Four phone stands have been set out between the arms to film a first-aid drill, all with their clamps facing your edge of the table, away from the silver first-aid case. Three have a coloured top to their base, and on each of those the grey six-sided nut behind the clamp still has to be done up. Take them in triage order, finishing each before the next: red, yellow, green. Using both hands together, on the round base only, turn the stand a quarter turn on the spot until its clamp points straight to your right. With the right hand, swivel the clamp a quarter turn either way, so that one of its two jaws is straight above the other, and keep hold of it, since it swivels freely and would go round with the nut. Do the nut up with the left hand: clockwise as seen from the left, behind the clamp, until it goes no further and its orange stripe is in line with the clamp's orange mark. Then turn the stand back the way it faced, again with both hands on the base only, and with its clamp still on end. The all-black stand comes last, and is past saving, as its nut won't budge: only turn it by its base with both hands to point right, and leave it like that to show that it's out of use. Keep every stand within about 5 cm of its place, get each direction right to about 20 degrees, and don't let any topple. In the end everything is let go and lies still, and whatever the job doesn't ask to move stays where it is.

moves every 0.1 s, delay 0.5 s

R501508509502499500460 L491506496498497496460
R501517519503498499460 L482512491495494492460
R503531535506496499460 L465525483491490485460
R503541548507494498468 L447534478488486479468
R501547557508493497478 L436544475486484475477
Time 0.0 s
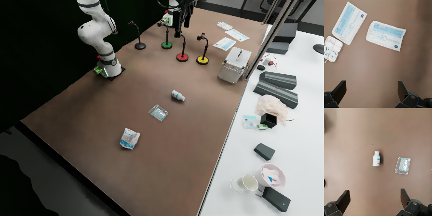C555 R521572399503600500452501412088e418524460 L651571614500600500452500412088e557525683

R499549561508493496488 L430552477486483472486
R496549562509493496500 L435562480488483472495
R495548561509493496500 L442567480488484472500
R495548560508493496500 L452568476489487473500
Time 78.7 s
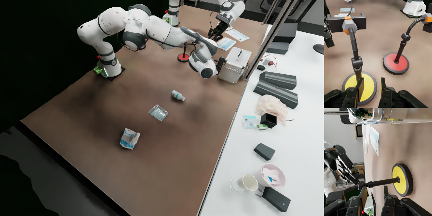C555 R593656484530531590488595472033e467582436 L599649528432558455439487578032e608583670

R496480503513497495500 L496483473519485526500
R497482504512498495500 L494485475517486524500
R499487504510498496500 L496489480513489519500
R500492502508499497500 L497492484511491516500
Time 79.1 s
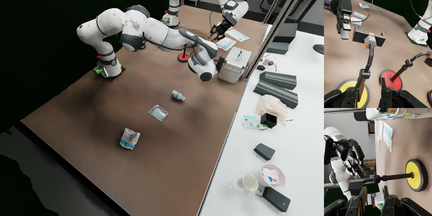C555 R591647482528518594493598483033e465582432 L600641522427548452432458561032e606585665

R500497500506499498500 L501496490507494511500
R501501498504499498500 L504499493505496507500
R501503496504500498500 L505500495503497505500
R501503496503500498500 L505501497502497504500
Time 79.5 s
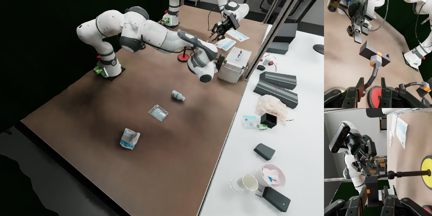C555 R589640484526507596497600494033e464583430 L598636514425540447437435542032e604587659

R501504496503500498500 L504501497502498504500
R501504496503500498500 L503501498502498504500
R502504496 L503501498501498503500
R503503496 L501500498
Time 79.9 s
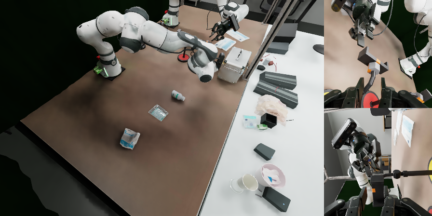C555 R589637485526503597498600497033e464583430 L596634511424537446440428535032e603588657

R503501497
R503499499 L499498499
R502498501 L499497499
R501499502 L499497500
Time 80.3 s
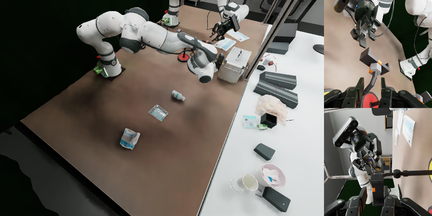C555 R588638485525502597499600498033e464584429 L597635511424536446441426533032e603588657

R501500502 L500498500
R500501502
R500502502
R500502501
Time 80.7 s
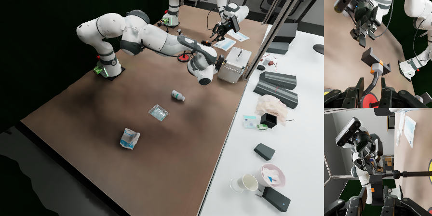C555 R589639484526500597500600500033e464586429 L597635511424535445442425532032e603589657

hold
hold
hold
hold
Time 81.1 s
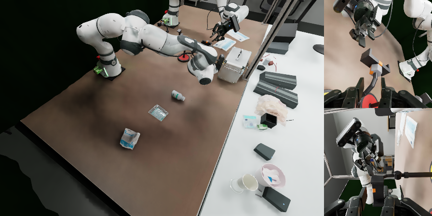C555 R589638484526499597501600501033e464586429 L597635510424535445442425532032e603589657

hold
hold
hold
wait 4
R501500509500500501516
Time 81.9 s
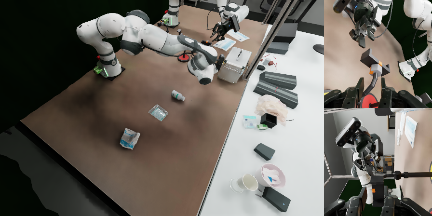C555 R589638484526499597501600500033e464586429 L597634510424535445442425532032e603589657

R503500518500501501516
R505500526500502501513
R506500531
R506499530
R504498526
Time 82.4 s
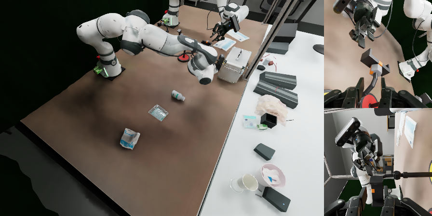C555 R589638484526500597500600500034e464586430 L598634510424535445442425532032e603589657

R503497519
R502496513
R500496507
R499496504
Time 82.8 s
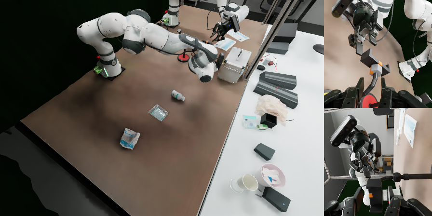C555 R591639491525500597499600500048e466586432 L598634510424535445442425532032e603589657

R499496502
R499496502
R499496502
R499496502
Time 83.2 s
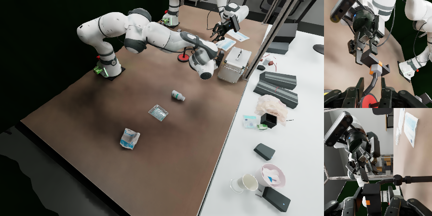C555 R592640497525501597499600499048e467586434 L597634510424535445442425532032e603589657

R498496502
R497497500
R496497498
R497498498
R498499498
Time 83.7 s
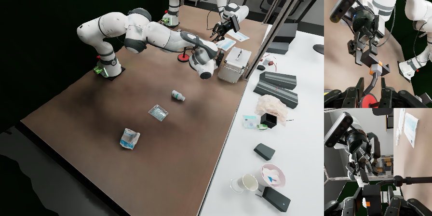C555 R593640497526501597498600500048e467586434 L597634511424535445442425532032e603589657

hold
hold
R502500501
R502500501
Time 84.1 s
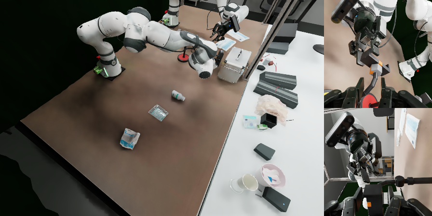C555 R592639497527500596499600500048e466585434 L597635511424535445442425532032e603589657

R502501501
R502501501
R502501501
R502501501
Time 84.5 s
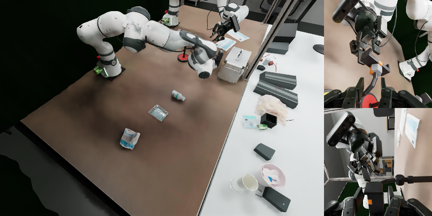C555 R591638497527500596499600500048e466584433 L597635511424535445442425532032e603589657

R502501501
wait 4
R502500499
R501500498500500500460
R501501499500500500460
R500501499500500500460
R500502500500500500466
R500502500500500500470
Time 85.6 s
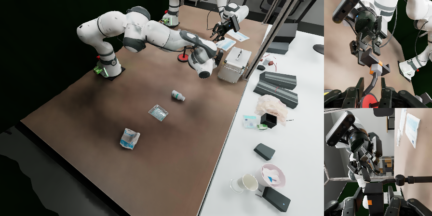C555 R591638498527500596499600500048e466584433 L597635511424535445442425532032e603589657

R500502500500500500470
R500502500500500500470
hold
hold
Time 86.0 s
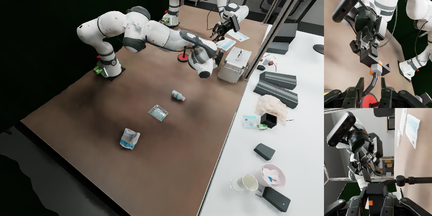C555 R592638497527500596500600500031e466584433 L597635511424535445442425532032e603589657

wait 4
R500500500497500495490
R500499500494500490490
R499497500489500482490
R498496501484500476490
R497495502480500471490
R495494503478500469490
R492495505477500469490
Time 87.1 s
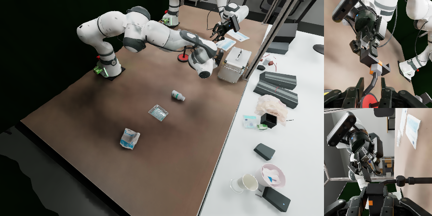C555 R592638497528500596501600499031e466584433 L597635511424535445442425532032e603589657

R489495506477500469490
R487496505477500469490
R484496503477501469490
R482497501477501469490
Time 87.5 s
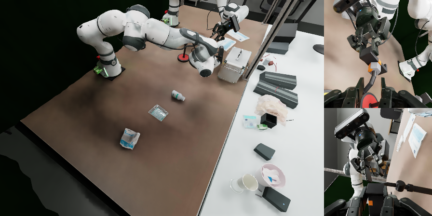C555 R593636496529504596524596489031e466582434 L597635511424535445442425532032e603589657

R480497501477501469490
R480498501476501469490
R479499501477501469490
R479500501477501469490
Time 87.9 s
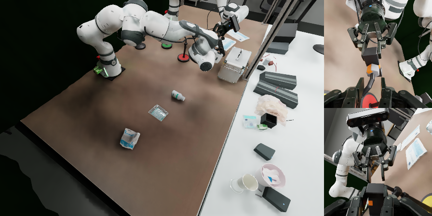C555 R594634498532512594552580472031e464575435 L597635511424535445442425532032e603589657

R479501501477501469490
R479502501479501472490
R479503501480501476490
R480503501484500481490
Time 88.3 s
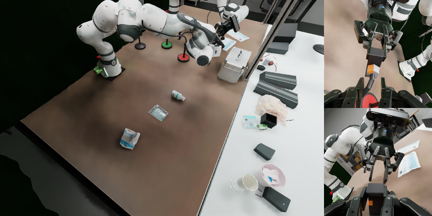C555 R593633499538518591574553458031e460569434 L597635511424535445442425532032e603589657

R482503500486500486490
R483504499490500491490
R484504498493500495490
R485504497494500498490
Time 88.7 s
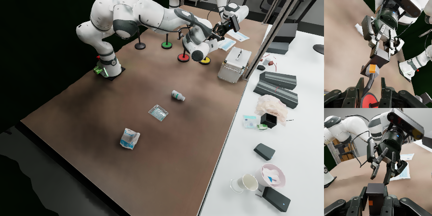C555 R591632500546521586584520450031e456563433 L597635511424535445442425532032e603589657

R485504497495500499490
R485504498495500500490
R485504498495500500490
R486504498496500501490
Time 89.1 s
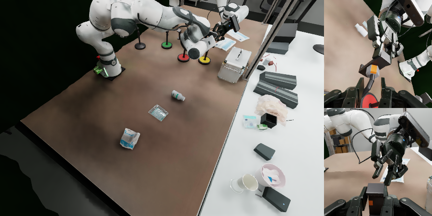C555 R590632501549522584586504449031e455561432 L597635511424535445442425532032e603589657

R487504498497500501490
R489504500
R492503502
R493503503
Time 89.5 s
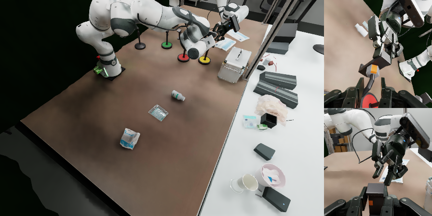C555 R590632501550522584586501448031e454561432 L597635511424535445442425532032e603589657

R494503504
R495503504
R496503504
R497503504
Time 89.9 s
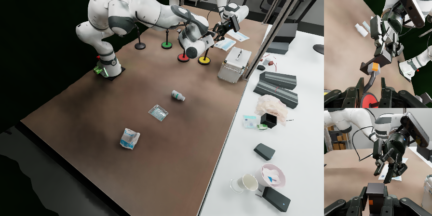C555 R588632500551524583585500448031e452559431 L597635511424535445442425532032e603589657

R497503504
R497503504
R497503504 L493502494500501500516
R497503504 L487504488500502500516
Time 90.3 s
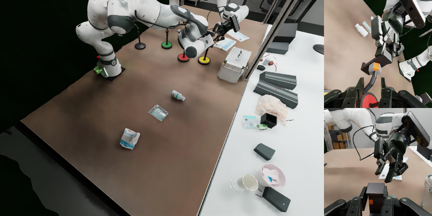C555 R587632500551525582585500448031e452558431 L597635511424535445442425532032e603589657

R497503504 L480506483500503500513
R498503505 L478509479500503500500
R498503505 L481511479
R498503505 L485513480
R498503505 L491513484
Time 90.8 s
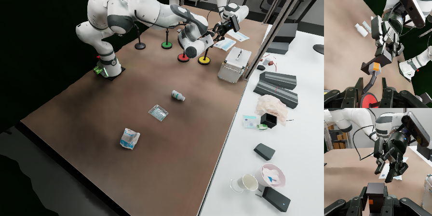C555 R587632499551525582585499448031e452558431 L597635510424535445442425533040e602589657

R498503505 L496512486
R498502506 L497510489
R498502506 L497510489
R498502506 L499509490
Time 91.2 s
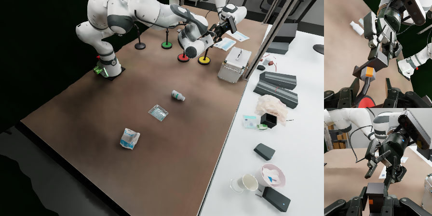C555 R587632499551525582585499448031e452558431 L589635507422536448443426535049e600590653

R498502506 L502508492
R498502506 L503507493
R498502506 L504507493
R499502506 L502506494
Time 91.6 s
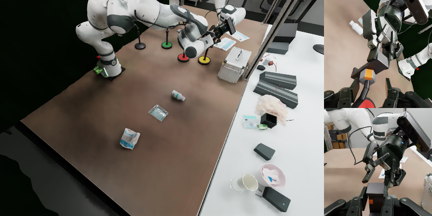C555 R587632499551525582585500447031e452558431 L587636505422536448443426535049e599591651

R499502506 L501504495
R499502506 L500502497
R499502506
R499502506 L500498501
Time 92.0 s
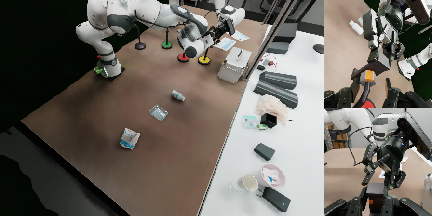C555 R587632499551525582585499448031e451558431 L587637504422536448443426535049e599591651

R499502506 L500497502
R499502506 L499497503
R499502506 L499498503
R499502506 L498498503
